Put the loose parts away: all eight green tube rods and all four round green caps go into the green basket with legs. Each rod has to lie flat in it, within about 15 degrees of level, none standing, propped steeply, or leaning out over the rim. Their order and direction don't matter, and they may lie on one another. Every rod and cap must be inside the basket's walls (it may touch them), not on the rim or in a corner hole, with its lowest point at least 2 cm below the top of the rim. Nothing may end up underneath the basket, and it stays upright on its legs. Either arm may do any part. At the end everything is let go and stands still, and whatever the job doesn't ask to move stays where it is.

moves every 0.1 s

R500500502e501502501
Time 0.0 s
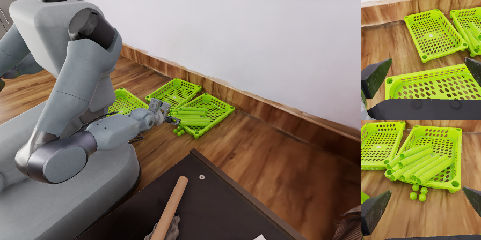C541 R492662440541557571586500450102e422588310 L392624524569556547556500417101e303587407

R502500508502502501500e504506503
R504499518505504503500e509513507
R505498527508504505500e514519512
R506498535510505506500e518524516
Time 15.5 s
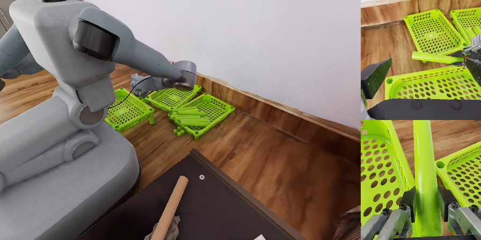C541 R426677519479570569587482545029e505587414 L392624524569556547556500417101e303587407

R467506499501486494490
R466508499501486495490
R468512499501486495490
R471515500501486494490
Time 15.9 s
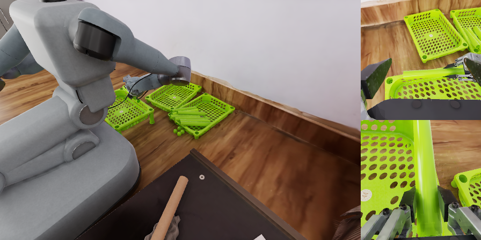C541 R414680518472570565577476560029e501585421 L392624524569556547556500417101e303587407

R480523500500489495490
R489530500500493497490e484514503
R498534500e485521494
R500535498
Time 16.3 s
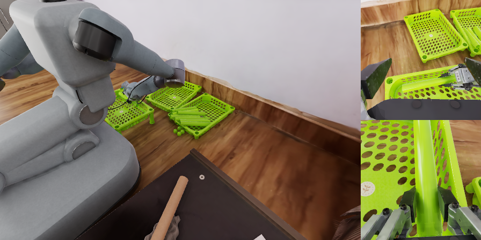C541 R408692518467571562568472568029e495590424 L392624524569556547556500417101e303587407

R500526501
R502522501
R500516499e491514492
R499512499e493514490
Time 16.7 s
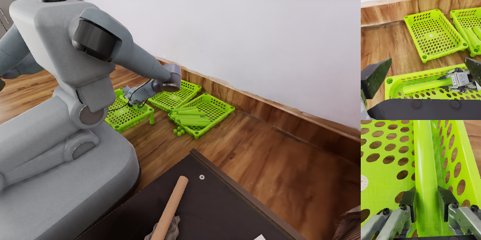C541 R408699518468571562567471568029e491594423 L392624524569556547556500417101e303587407

R500506499500501501514
R502502501500501500509
R501500501500501500507
hold
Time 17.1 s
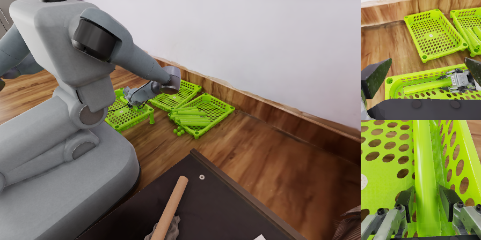C541 R408700518468571562568472568037e490596422 L392624524569556547556500417101e303587407

hold
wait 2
R501492496
R503482493
R504464496
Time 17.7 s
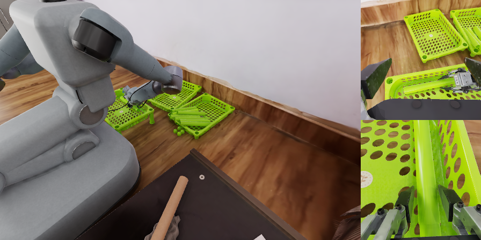C541 R409697516469572562568472567037e493594420 L392624524569556547556500417101e303587407

R504451501
R505444502501499501506
R507445500501499501506
R505466501e515487495
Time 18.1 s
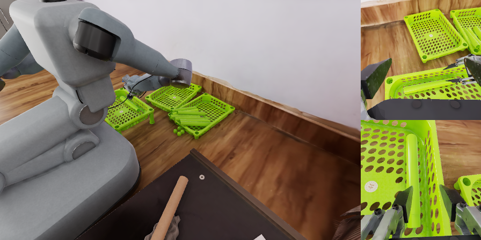C541 R413678516468572562568472567042e502587418 L392624524569556547556500417101e303587407

R499486502
R498498499
hold
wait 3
R513502498499508500500
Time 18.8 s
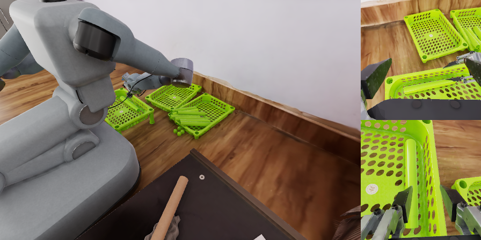C541 R412676516468572562568472568043e503586418 L392624524569556547556500417101e303587407

R527504495497515500500
R531505492496518500500
R530503494497519500500
R529503494497519501500e501503493
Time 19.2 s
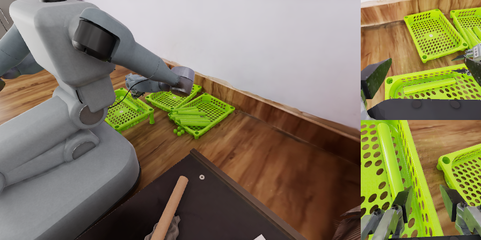C541 R427678513487575564585475547043e503592409 L392624524569556547556500417101e303587407

R530504493496518501500e503498498
R533503496497517499500
R533503496497518500500
R530505493496519500500e499503498
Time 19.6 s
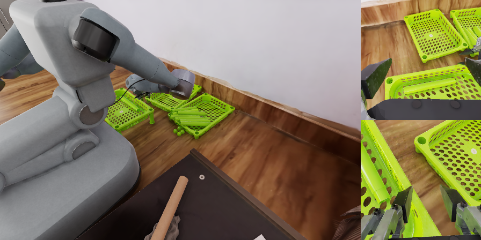C541 R440680511504579561595477524043e503594407 L392624524569556547556500417101e303587407

R531504494497519500500e500498503
R532502497498518499500
R534504495497518500500
R533505495496519500500e498501502
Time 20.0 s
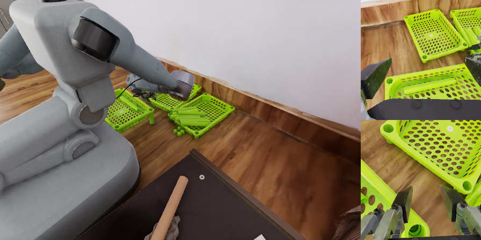C541 R453682508519582554598478499043e502595406 L392624524569556547556500417101e303587407

R534505495496519500500e498498506
R534502498497518499500
R535503496497519499500
R533504495497519500500
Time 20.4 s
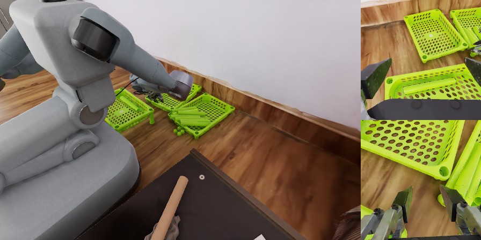C541 R467684505533585542594477474043e500596408 L392624524569556547556500417101e303587407

R533505494497519500500e496500507
R534504495497520500500e497498509
R535502497497519499500
R535502496497519499500
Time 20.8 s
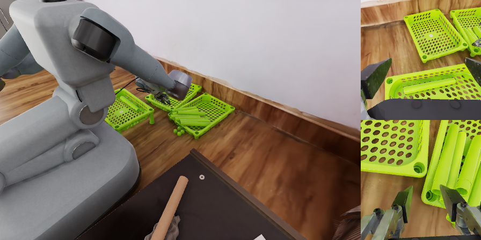C541 R479686503541586529585475453043e499596410 L392624524569556547556500417101e303587407

R535503495496519499500
R534504494496520500500
R535503494497520500500
R522502496498512499500e502492511
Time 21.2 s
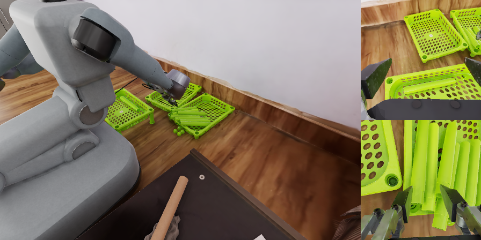C541 R493687500547588511568472432043e496597413 L392624524569556547556500417101e303587407

R519501497498510499500e503489513
R521500498498511499500
R524500497498512499500
R515500498499507499500
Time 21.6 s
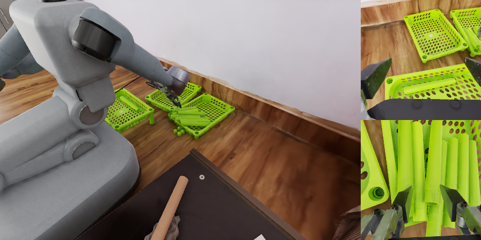C541 R500688498548588502558470424043e497594417 L392624524569556547556500417101e303587407

R511499500499506499500e503489511
R511499499499506500500e504487513
R515497501499505499500
R511500499499505499500
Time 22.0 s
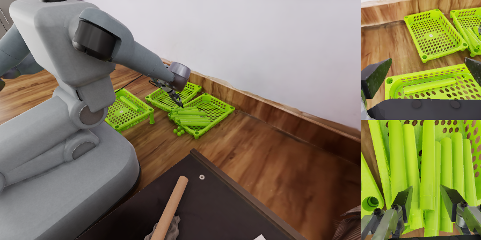C541 R504688498548588497553469421043e498591419 L392624524569556547556500417101e303587407

R509500499499505499500
R508499500499505499500e502489510
R509499500499505499500e504486511
R511498502500503499500
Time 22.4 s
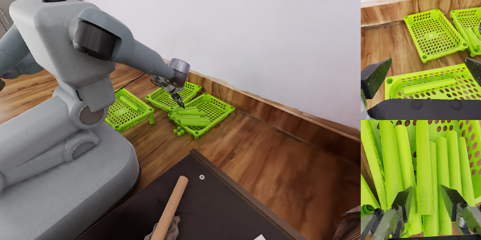C541 R507689497548587492547467418043e498588423 L392624524569556547556500417101e303587407

R506499500
R503499500
R502499501
hold
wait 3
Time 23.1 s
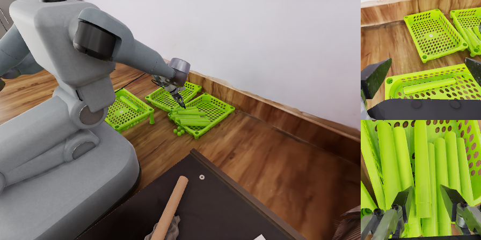C541 R508689497548587492546467418043e498588423 L392624524569556547556500417101e303587407

hold
hold
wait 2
R507507502
R515514504
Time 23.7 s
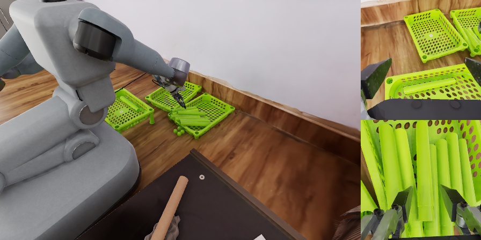C541 R509690498548588493546468417043e497588424 L392624524569556547556500417101e303587407

R521518502
R522520501
R517521498e494499508
R514520495e494500506
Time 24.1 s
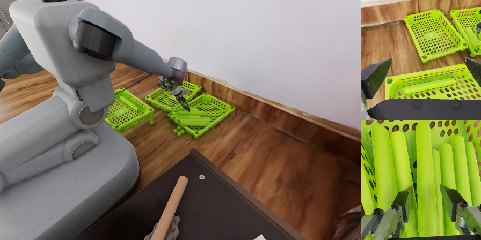C541 R516698499547588493546468417043e495588426 L392624524569556547556500417101e303587407

R511516494
R505514492
R499514491
R499511493
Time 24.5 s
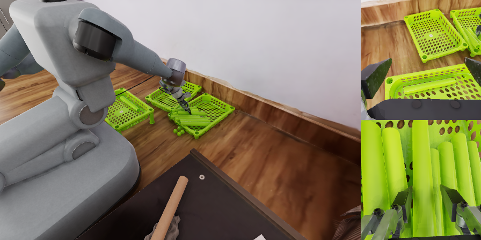C541 R518703497548587492546468417043e494589426 L392624524569556547556500417101e303587407

R500506496
R500503497
R499502498499500500460
R499502498499500500460
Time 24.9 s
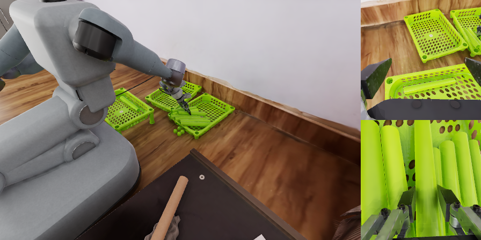C541 R518704497548587492546467417030e493590426 L392624524569556547556500417101e303587407

R499502498500499500469
R499502498500499500472
R499502497499500500472
R499502497499500500472
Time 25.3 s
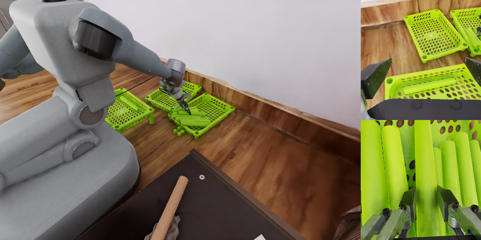C541 R518704497548587492546468417029e494589426 L392624524569556547556500417101e303587407

R499489497
R499477497
R500468502501496501490
R498464505503492501490
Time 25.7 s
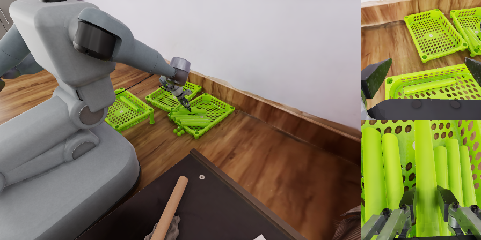C541 R519695496548587494548468419029e500586423 L392624524569556547556500417101e303587407

R490465504503488502490
R482468505503485502490e527477485
R485481503502490501490e516484493
R494493501501497500490
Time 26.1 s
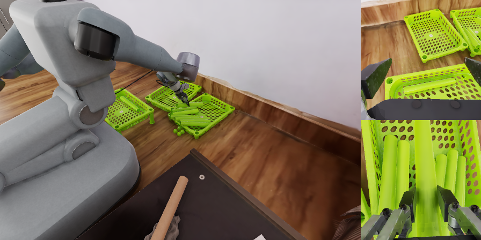C541 R515684498547588504560471425029e508580418 L392624524569556547556500417101e303587407

hold
hold
hold
hold
hold
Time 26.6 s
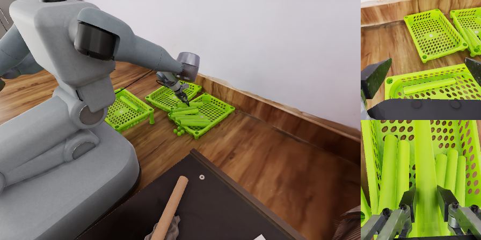C541 R515684498547588504560471425029e509579417 L392624524569556547556500417101e303587407

hold
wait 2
R487494502501493501490
R475487504503487501490
R466486506503485502490
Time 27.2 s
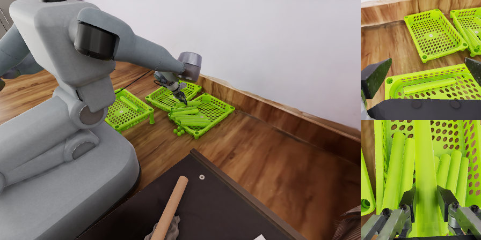C541 R511682498546588509566472430029e510579415 L392624524569556547556500417101e303587407

R463489507503485503490
R464492507504484502490e507489499
R464494505504484502490e506489501
R464495505503485502490
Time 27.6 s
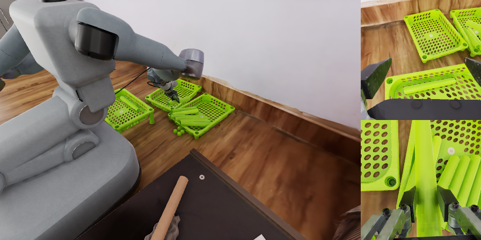C541 R494679500539589524581478446029e513575414 L392624524569556547556500417101e303587407

R464495505503485502490
R464496505503485501490
R464498504503485501490
R463499505503485502490
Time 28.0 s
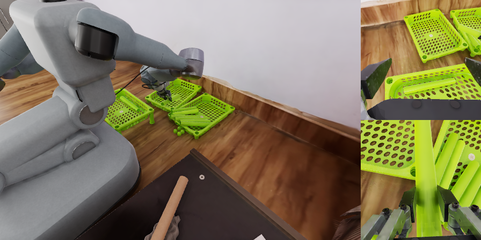C541 R480678502532588536591482463029e513574414 L392624524569556547556500417101e303587407

R463499505503484502490
R463498505503484502490
R463499504503485502490
R463499505503485502490
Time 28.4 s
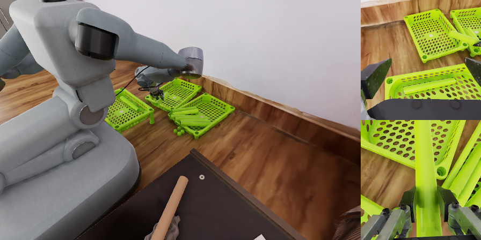C541 R466678504520587546598486483029e513574415 L392624524569556547556500417101e303587407

R464500504503485501490
R465499504503485501490
R464500503502485502490
R464499504503485502490e496504504
